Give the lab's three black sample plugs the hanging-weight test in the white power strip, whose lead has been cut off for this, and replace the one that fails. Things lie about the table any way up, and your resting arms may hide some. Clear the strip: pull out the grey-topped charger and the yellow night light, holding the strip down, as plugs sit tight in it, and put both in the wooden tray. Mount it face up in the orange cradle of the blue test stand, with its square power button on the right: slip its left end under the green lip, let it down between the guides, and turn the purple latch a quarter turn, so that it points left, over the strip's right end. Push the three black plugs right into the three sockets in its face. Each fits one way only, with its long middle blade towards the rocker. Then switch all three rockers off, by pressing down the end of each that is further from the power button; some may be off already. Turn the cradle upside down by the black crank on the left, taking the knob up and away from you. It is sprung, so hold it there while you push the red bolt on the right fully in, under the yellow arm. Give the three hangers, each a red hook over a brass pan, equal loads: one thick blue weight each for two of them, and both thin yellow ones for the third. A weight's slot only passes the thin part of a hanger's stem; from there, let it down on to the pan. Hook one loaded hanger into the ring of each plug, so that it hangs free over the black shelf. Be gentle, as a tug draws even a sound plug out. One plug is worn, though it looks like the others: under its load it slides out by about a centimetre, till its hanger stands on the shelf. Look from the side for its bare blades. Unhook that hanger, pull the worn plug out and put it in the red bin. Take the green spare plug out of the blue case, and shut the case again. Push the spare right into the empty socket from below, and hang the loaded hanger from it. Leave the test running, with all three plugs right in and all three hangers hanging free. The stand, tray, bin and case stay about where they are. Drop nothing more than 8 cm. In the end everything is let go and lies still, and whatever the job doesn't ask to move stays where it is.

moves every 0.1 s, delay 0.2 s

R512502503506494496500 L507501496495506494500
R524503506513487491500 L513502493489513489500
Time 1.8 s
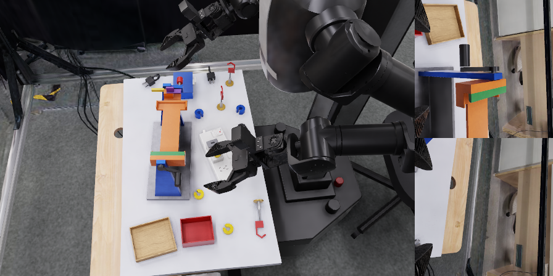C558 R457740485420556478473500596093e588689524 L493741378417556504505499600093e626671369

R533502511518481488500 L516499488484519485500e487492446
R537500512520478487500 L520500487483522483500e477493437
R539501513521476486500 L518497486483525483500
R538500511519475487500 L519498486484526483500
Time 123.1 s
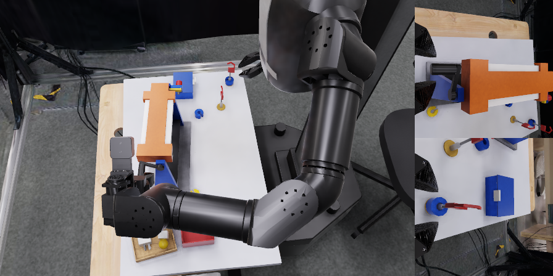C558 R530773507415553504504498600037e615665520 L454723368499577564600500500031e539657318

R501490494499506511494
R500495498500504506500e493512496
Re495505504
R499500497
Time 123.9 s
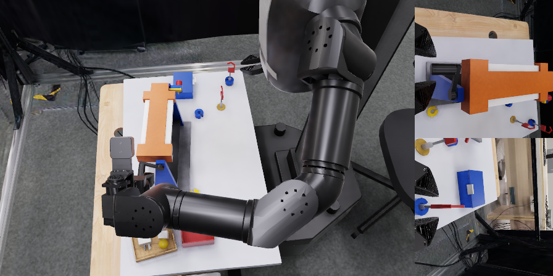C558 R530768506408537512513500599027e611673515 L454723368499577564600500500031e539657318

R492505500
R484509501
R480511502e485513514
R481510502e483512516
R482511500
R484510500
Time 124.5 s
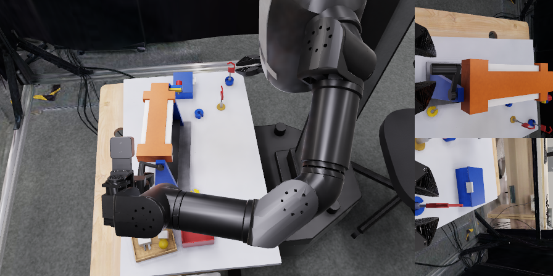C558 R525771507408537513514499599027e608676517 L454723368499577564600500500031e539657318

R490506501
R496502500500499500473e494502508
R500501500500499499473e496501507
R500501500500499500481
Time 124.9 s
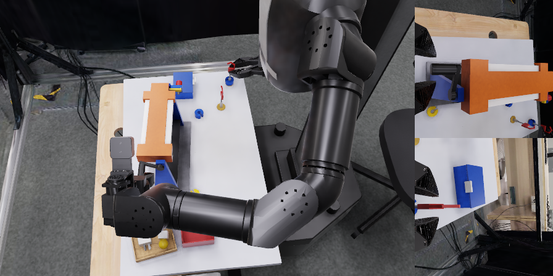C558 R520774507408537512513500599020e604680519 L454723368499577564600500500031e539657318

R501500499500500500493
R501500499500500500493
R500500499500500500493
R500493500
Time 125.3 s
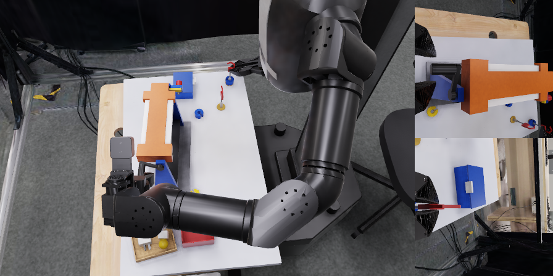C558 R519774507408537511512499599007e603679521 L454723368499577564600500500031e539657318

R500485500
R501480500
R501480501
R501488501e502490512
